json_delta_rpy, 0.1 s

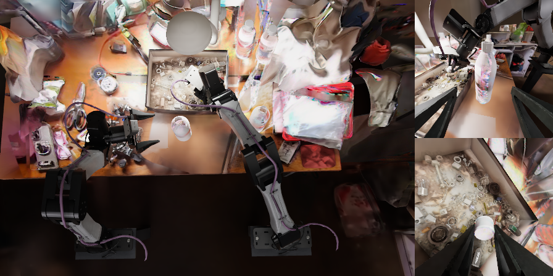R 570 -44 72, 59 27 -76, 72 -61 35, 31. L 371 126 156, 18 -98 -12, -98 -19 2, 89. Camera 83 -57 1254, 22 0 -97, -2 -100 0

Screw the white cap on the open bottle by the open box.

{"right": {"position": {"x": -0.2, "y": -0.2, "z": -1.0}, "rotation": {"roll": -1.6, "pitch": 0.8, "yaw": 1.6}, "grip": 0.00}, "left": {"grip": 1.00}}
